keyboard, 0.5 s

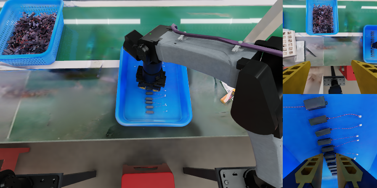R 38 526 269, 1 100 0, 98 -1 -22, 26. L -399 230 200, 0 87 50, 100 -2 4, 93. Camera 547, 1 91 41, 100 -1 0

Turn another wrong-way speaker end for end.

R> d1 s1 x7
